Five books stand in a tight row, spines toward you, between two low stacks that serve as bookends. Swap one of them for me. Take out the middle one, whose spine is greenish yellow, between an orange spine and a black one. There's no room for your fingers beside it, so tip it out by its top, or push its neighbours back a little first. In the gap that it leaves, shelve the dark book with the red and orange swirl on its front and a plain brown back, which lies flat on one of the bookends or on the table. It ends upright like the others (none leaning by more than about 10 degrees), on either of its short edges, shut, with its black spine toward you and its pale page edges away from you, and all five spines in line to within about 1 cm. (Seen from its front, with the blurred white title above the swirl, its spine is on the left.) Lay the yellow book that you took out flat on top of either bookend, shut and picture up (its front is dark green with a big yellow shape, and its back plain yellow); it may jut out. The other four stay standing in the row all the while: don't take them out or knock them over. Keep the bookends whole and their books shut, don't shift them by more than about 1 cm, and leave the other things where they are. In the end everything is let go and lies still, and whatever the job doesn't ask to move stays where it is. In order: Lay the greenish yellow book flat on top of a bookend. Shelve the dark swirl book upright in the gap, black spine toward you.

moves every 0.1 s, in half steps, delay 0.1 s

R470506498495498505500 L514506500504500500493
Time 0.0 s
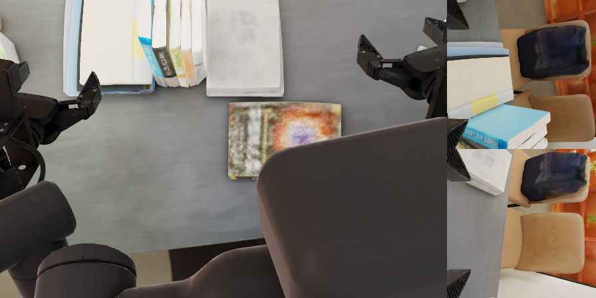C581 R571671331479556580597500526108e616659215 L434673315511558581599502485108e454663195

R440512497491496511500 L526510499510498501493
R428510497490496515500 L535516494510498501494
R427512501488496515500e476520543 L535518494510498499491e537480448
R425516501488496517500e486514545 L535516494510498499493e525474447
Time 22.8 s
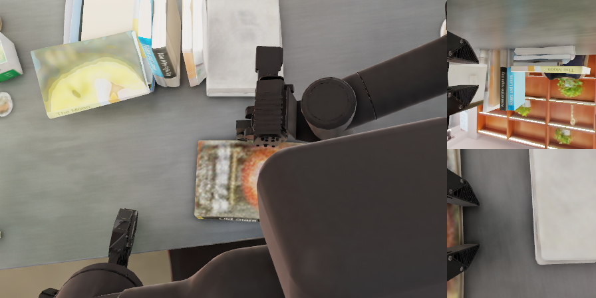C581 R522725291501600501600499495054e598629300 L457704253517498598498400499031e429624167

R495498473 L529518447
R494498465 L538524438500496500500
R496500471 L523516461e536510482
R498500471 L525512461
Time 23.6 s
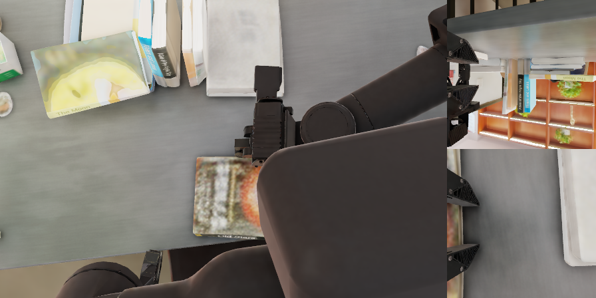C581 R521725282501600501600499495054e596630300 L468710233515499599499400499031e442627160

R498498471 L538506452
R497498463 L550508442500500500500
R498498471 L531506464e536504488
R498498471 L537514476500502500507e539512493
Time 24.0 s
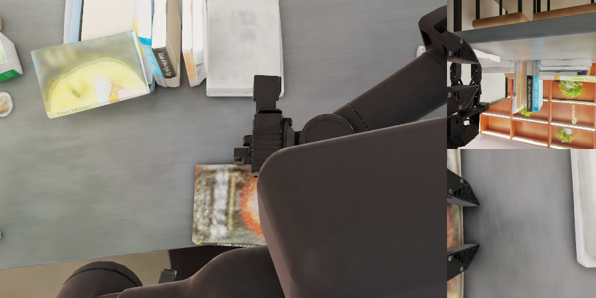C581 R521725278501600501600499495054e594631300 L476711224516498599499400498031e448629159

R496498467 L549522476500502502507
R495500461e482502502 L559526477498502500505
R498500471e485496504 L538516487
R499498480 L529516498
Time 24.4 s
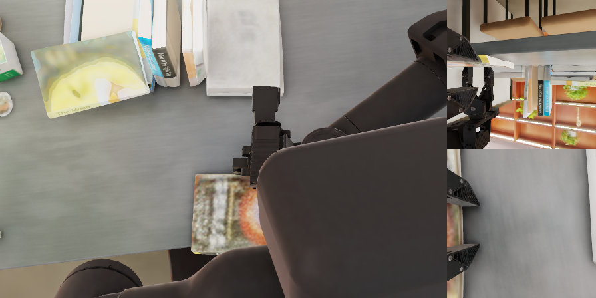C581 R520725273501600501600499495054e591632300 L485715219517499599500400499037e456632158

R498498482 L530520502
R499498480 L532518506
R499498480 L526514505
R498498482 L520512502500502500500
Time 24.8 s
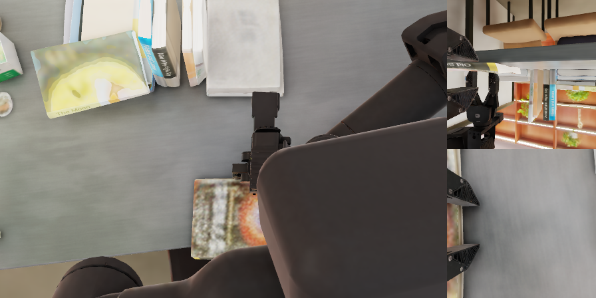C581 R520725271501600501600499495054e590632300 L490719219517499599500400499037e460636160

R500498484 L516510502
R500498488 L514508502
R500498488e491492505 L514506502
R500498488e489492507 L512504501
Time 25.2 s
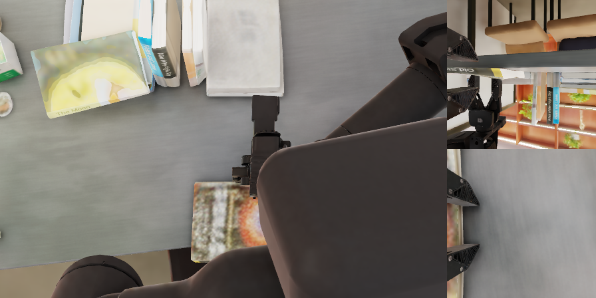C581 R520725270501600501600499495054e589632300 L493721220518500598500400500037e462638161

R499498490 L512504501
R499498490 L512506501e495510507
R499498490 L508504501e491508507
R499498492 L506500501
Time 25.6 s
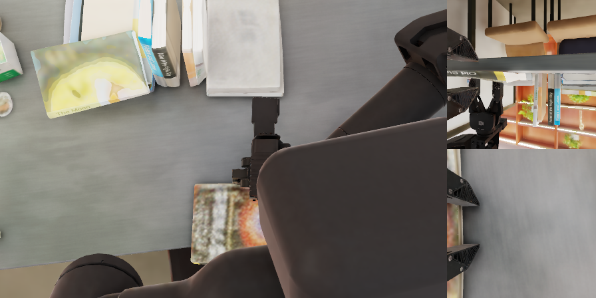C581 R520725269501600501600499495054e588632301 L495722220518500598500400500037e463640162

R499498494
R499498494
R499498494
R499500496
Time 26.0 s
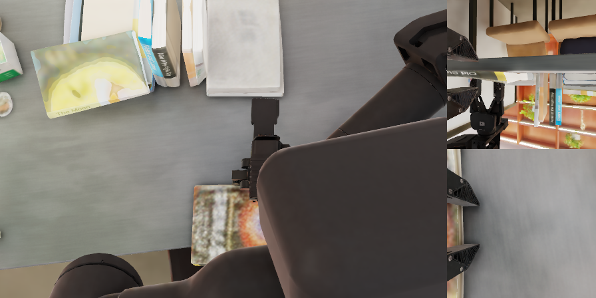C581 R520725268501600501600499495054e588632301 L495722220518499598500400500037e463641162

hold
hold
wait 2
R501500494 L504500519
R500500486 L507500537498498500500
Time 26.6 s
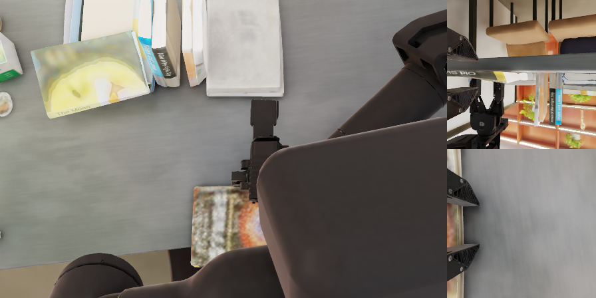C581 R520725268501600500600499495054e587632300 L495722220518500598500400500037e463641162

R500500484 L512498550
R498500484 L514496550
R502484516 L511496544502502500488
R503466543 L507496537502502500488
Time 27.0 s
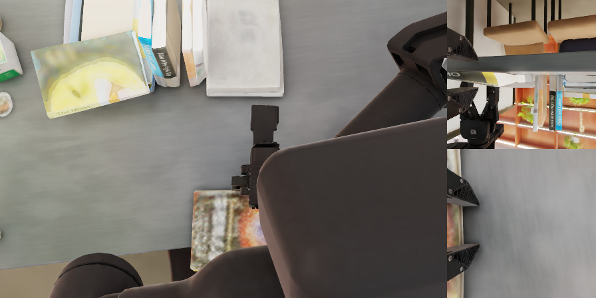C581 R520724265501600500600499496054e587632300 L497722229517501599500400501036e462641163

R508458567 L503498521500500500474
R513458572 L503498506500500500480
R519458571 L504500500500500500487
R510470552 L504500500500500500495e491506507
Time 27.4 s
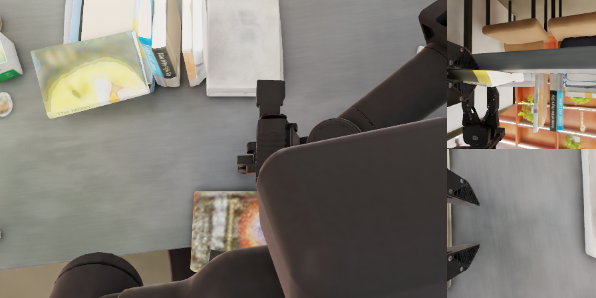C581 R523717275502600499600498496054e594625303 L497722233517500599500400500014e461642163

R508470551 L502500500500500500486e489506507
R515464556504500502500e529448512 L504500500500502500486
R517458573506502503500e535440510 L502500500500500500486
R512470550
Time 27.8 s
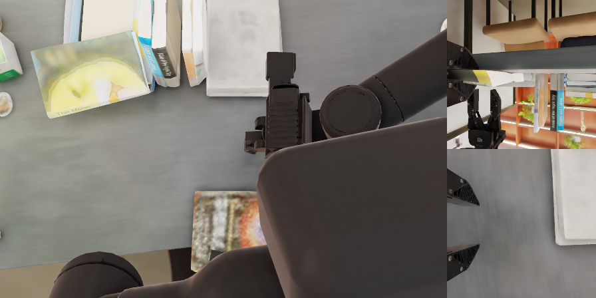C581 R526711285501600500600499496054e600617305 L498722233517500598500400500014e460642164

R510470552
R515464558
R519458577506502503500
R511472554506502503500
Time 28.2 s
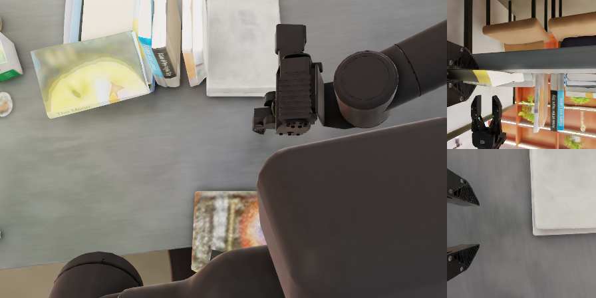C581 R530705294501600500600499497054e606610305 L498722233517500598500400500014e460642164

R516462566 L500474504500500502490
R526446586 L499448510499500506490
R530434615508504501500 L492428519502502518490
R533434611508502501500e538470487 L486422529503502527490
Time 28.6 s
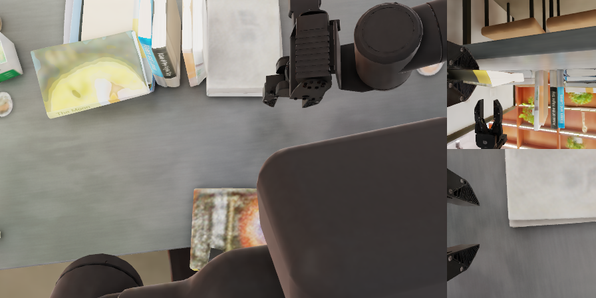C581 R534697307501600501600499497054e612603304 L497717235518503598505400502014e457638161

R520458569e524490489 L482426530503500527490
R504484531 L487438527501500522490
R500498504 L489450521502500518490
R501498504 L493466511503500510490
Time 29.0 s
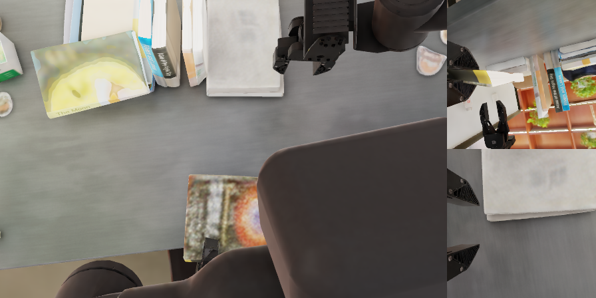C581 R538691318501600503600499496054e616600303 L494705240518506598523403502014e452629157

R499498506 L495472509503500508490
R499498506 L495472511503500510490
R501498504 L492470513503500508490
L495476511501500506490
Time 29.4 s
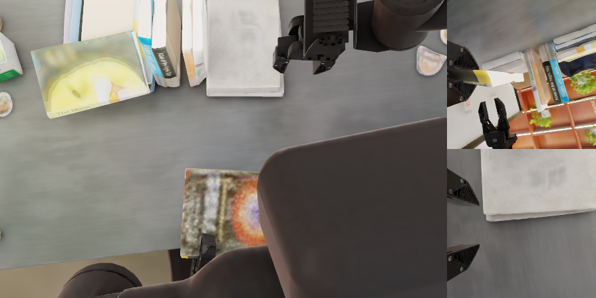C581 R538690318501600503600499496054e616600303 L493700242517507598530405502014e450626156

L495478509503500506490
L497480508503502506490
L497482508
L497482508503500504490
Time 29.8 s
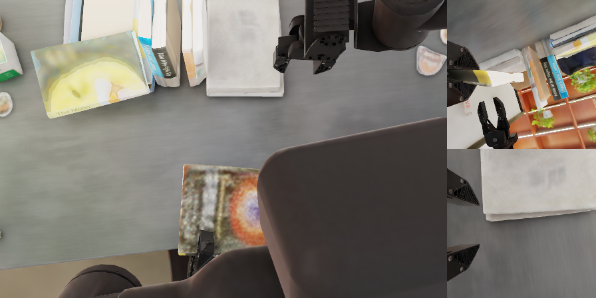C581 R538690318501600504600499496054e616600303 L492697244517508598534406502014e449624156

L497482508503500506490
L497484506
L498488504
L498490504
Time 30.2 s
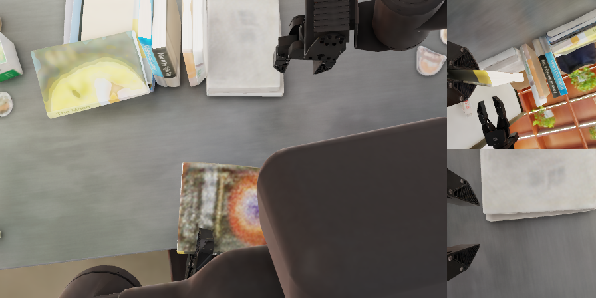C581 R538690318501600504600499496054e616600302 L492696244517509598536407502014e448623156

L500492504
L500492504
L500492502
L500492502
L500494502
L500496502
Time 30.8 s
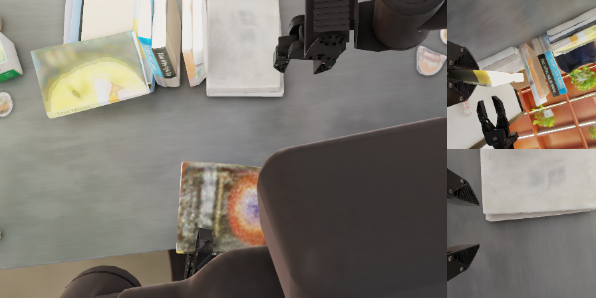C581 R538690318501600504600500496054e616600302 L492695245517508598536407501014e448623156

hold
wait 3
L495490511502500516490
L487480523502500531490
L478478528502498534490
